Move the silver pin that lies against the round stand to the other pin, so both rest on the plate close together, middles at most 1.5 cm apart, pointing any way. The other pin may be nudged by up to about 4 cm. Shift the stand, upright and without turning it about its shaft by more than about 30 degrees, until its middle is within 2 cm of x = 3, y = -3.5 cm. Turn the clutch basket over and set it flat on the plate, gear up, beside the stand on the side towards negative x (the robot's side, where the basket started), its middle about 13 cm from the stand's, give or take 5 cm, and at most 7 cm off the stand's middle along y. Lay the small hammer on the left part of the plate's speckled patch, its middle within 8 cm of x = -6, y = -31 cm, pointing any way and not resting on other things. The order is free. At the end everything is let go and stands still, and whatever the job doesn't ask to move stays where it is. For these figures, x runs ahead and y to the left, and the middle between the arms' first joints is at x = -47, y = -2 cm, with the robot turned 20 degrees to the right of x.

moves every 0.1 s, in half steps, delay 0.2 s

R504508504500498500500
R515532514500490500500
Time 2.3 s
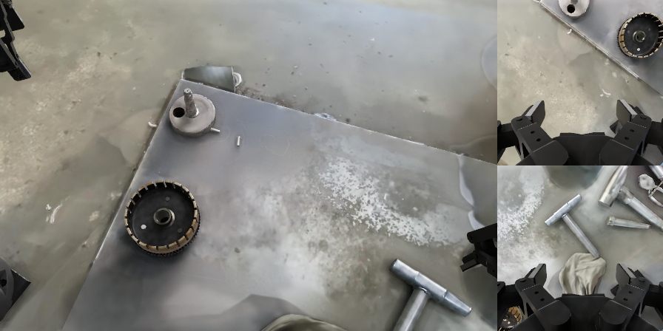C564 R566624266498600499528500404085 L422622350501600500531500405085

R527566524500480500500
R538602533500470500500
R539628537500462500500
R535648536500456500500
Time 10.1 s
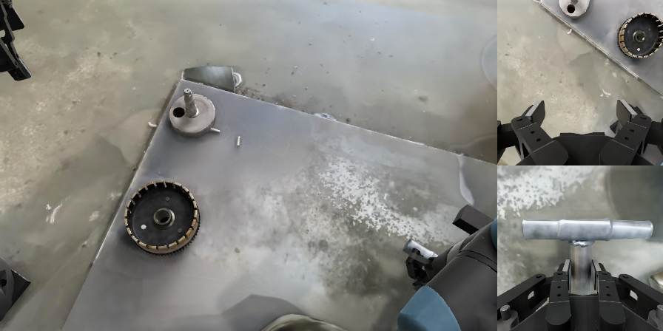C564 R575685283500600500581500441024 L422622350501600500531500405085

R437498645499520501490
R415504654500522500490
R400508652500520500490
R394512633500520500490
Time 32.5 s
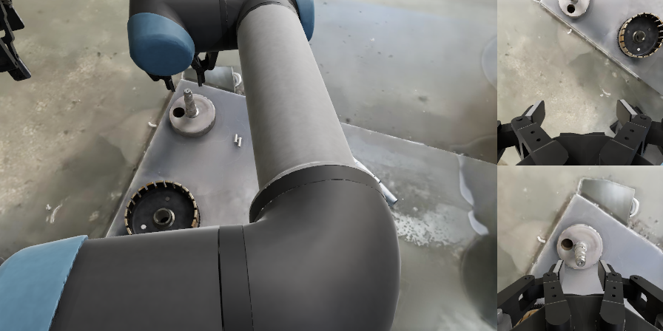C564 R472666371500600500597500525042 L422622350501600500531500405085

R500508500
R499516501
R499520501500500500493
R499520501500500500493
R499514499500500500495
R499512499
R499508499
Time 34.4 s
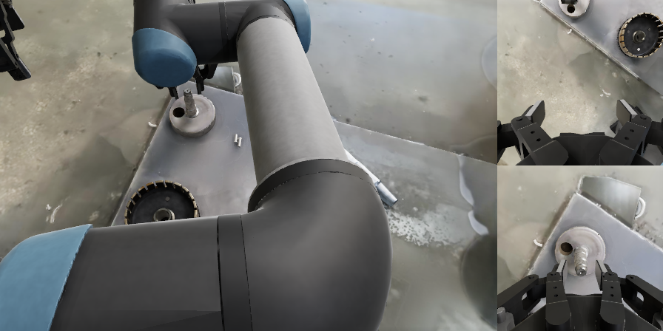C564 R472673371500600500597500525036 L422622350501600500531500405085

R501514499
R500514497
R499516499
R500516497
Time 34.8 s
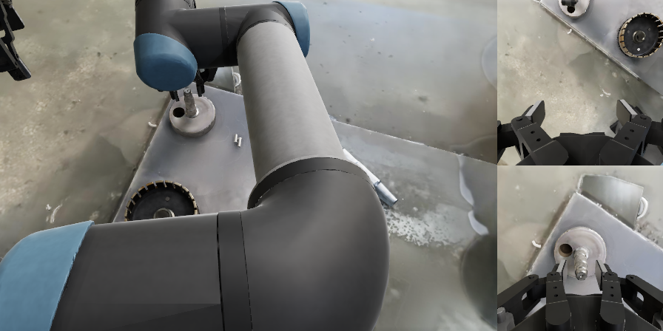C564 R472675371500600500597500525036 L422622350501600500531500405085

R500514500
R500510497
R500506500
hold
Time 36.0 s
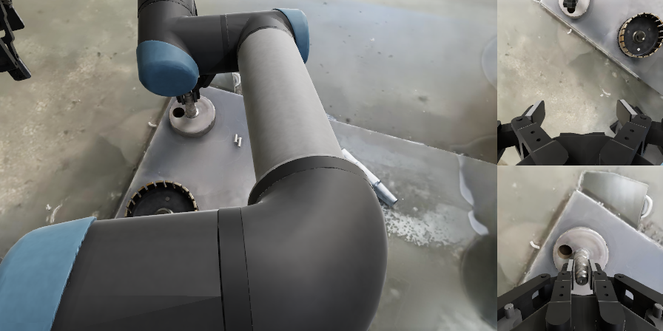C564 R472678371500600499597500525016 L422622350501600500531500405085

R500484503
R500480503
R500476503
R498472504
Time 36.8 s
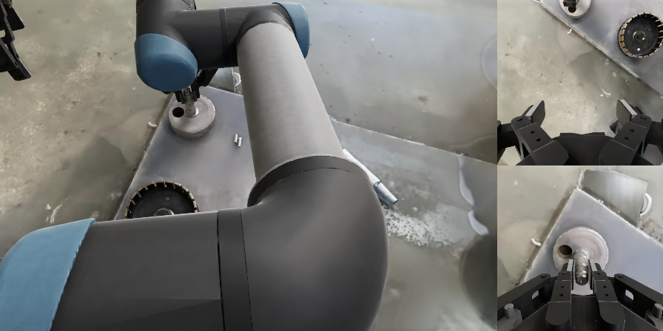C564 R472676370500600498597500525016 L422622350501600500531500405085

R500482506
R500482506
R500486506
R500492503
R500496503
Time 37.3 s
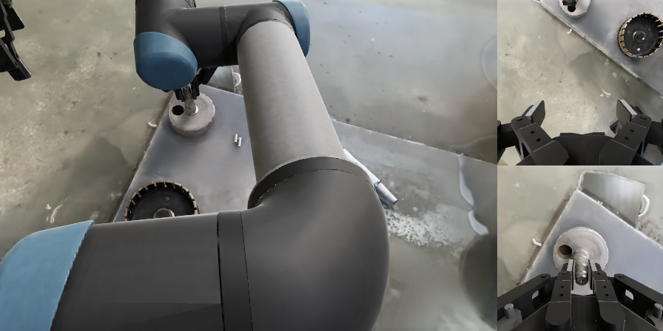C564 R472674371500600499597500525016 L422622350501600500531500405085

hold
hold
hold
hold
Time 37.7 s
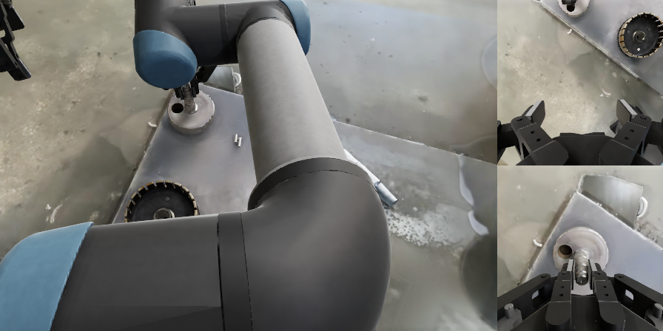C564 R472674371500600499597500525016 L422622350501600500531500405085

R506500489
R514500479
R520500471
R517500474
R517502474
R516504473
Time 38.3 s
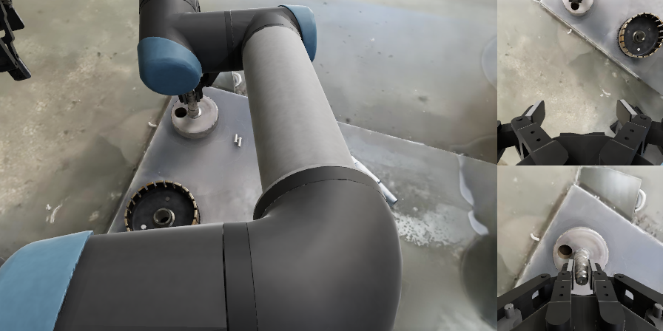C564 R475674367500600499597500525016 L422622350501600500531500405085

R519506470
R519506470
R517506474
R514510479
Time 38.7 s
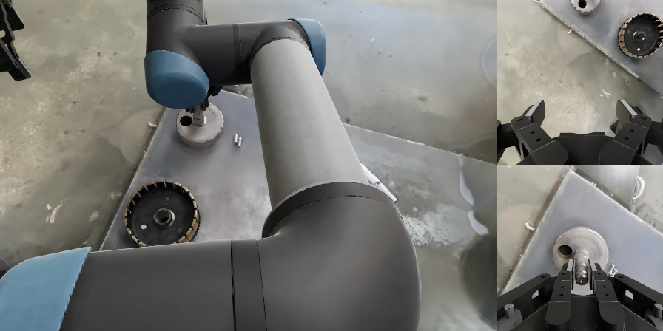C564 R478674363500600500597500525016 L422622350501600500531500405085

R509514484
R506514489
R503510495
R500506497
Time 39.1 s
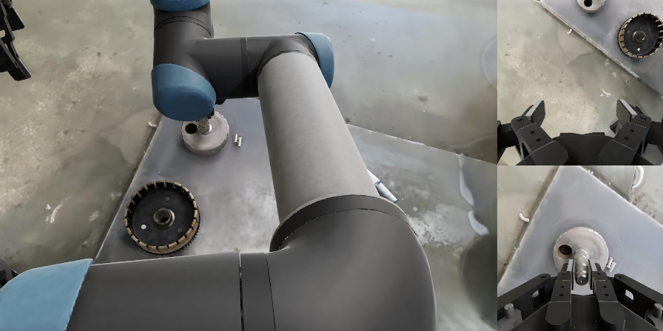C564 R480676360500600500597500525016 L422622350501600500531500405085

R500504497
R500504497
R500504497
R500504497500500500519
R500504497500500500519
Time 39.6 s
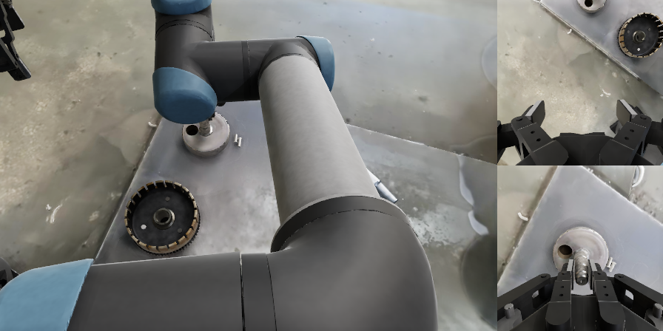C564 R480676360500600500597500525016 L422622350501600500531500405085

R500502500500500500519
R499502499500500500511
hold
R500504497
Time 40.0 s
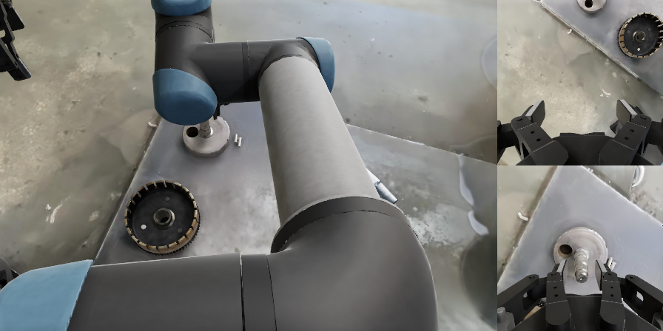C564 R480676360500600500597500525035 L422622350501600500531500405085

hold
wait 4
R500490500
R500478500
R500468500
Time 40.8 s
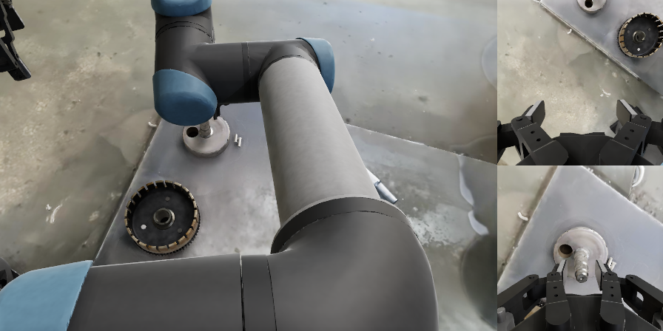C564 R480676359500600500597500525035 L422622350501600500531500405085

R500472500
R499470501
R500466503
R500460503
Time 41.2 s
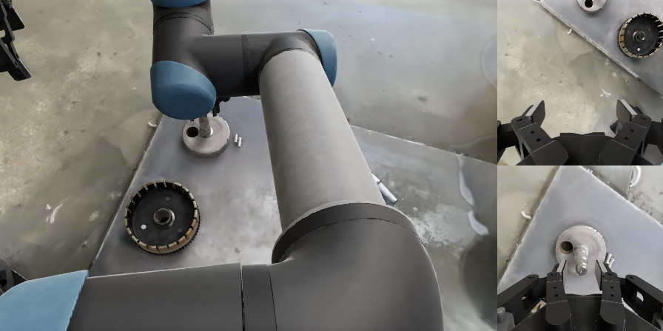C564 R480672359500600499597500525035 L422622350501600500531500405085

R500468503
R500480503
R500490503
R500494503
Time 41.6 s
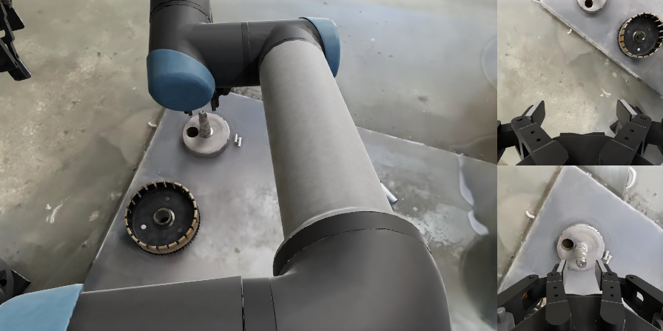C564 R480668359500600499597500525035 L422622350501600500531500405085

R500494503
R500496503
hold
hold
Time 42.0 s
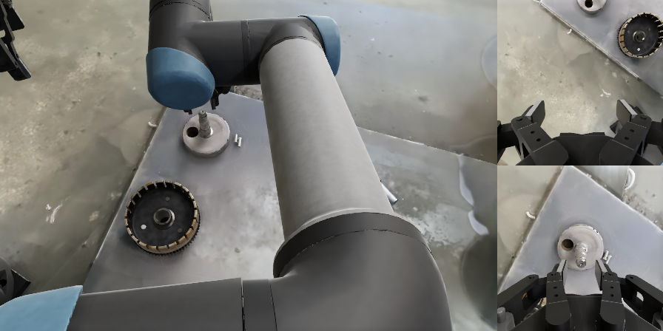C564 R480667359500600500597500525035 L422622350501600500531500405085

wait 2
R481504482
R434516430
R377530360
R346542299
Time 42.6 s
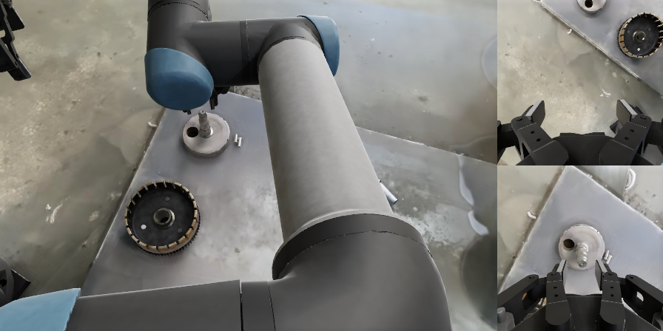C564 R476668356500600500597500525035 L422622350501600500531500405085

R353546274
R388544289
R432532349
R470516428
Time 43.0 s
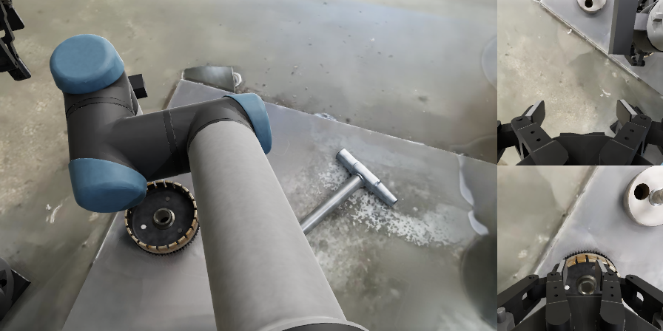C564 R451675319500600500597500525035 L422622350501600500531500405085

R493506480
hold
hold
hold
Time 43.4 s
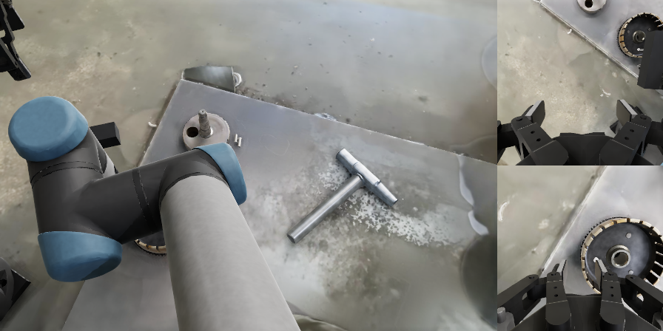C564 R447677310500600500597500525035 L422622350501600500531500405085

hold
R503510500500500500494
R506518500500500500494
R506522500500500500491
R506522500
R504518499
R504514499
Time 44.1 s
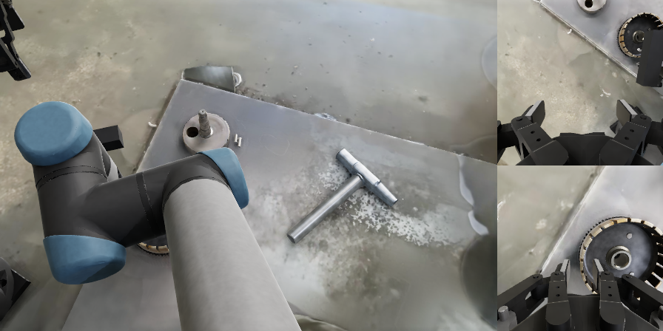C564 R448679310500600501597500525026 L422622350501600500531500405085

R501512499
R501512499
R501512499
R501512499
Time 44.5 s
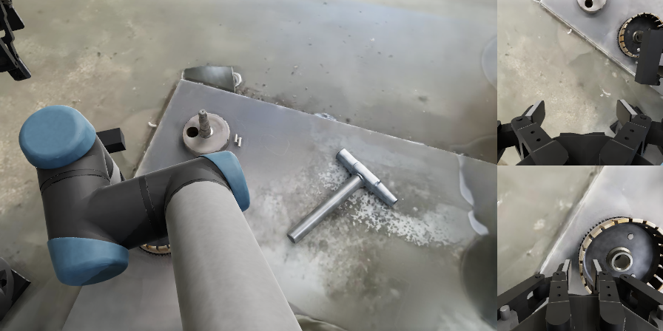C564 R448681310500600501597500525026 L422622350501600500531500405085

R501512499
R501512499
R501512499
R501512499
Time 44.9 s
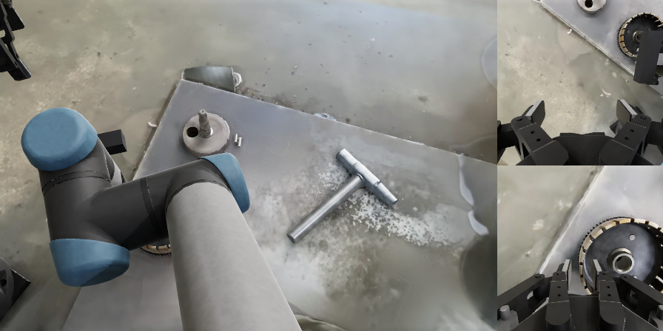C564 R448682310500600501597500525026 L422622350501600500531500405085

R501514499
R501516499
R501514499
R501514499
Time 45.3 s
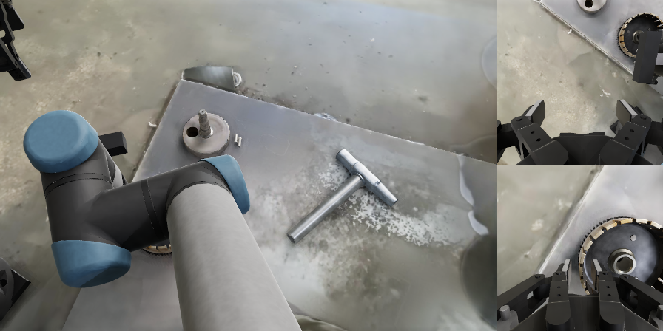C564 R448684310500600501597500525026 L422622350501600500531500405085

R501514499
R501514499
R501510499
R501506499
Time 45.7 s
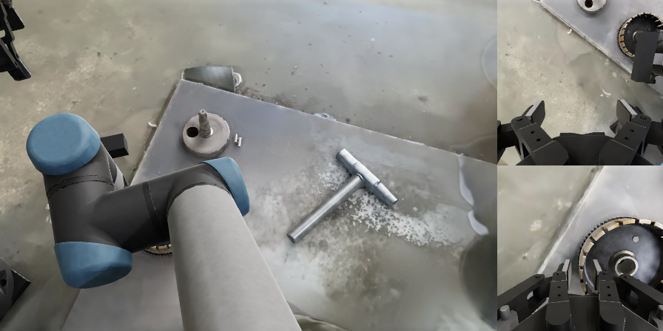C564 R448685310500600501597500525026 L422622350501600500531500405085

R501504499499500499495
R501502499499500499495
R501500499499500499475
R500496500500500500479
